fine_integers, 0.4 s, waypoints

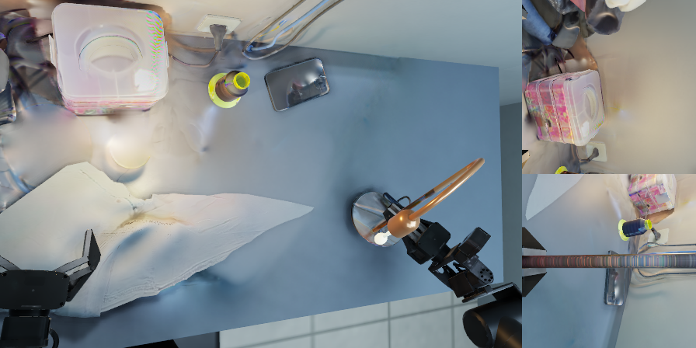R 228 -456 150, 67 52 -53, 57 -82 -8, 11. L 254 228 217, 95 -14 -27, -15 -99 -3, 107. Camera 299 198 852, 2 -42 -91, -1 -91 42
22825,-45648,14999,-23756,-6890,-12753,1071,25392,22831,21681,24391,-2126,18560,10660

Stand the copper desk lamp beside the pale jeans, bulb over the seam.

33354,-42089,16364,-20191,-7612,-15305,0,25392,22831,21681,24391,-2126,18560,10660
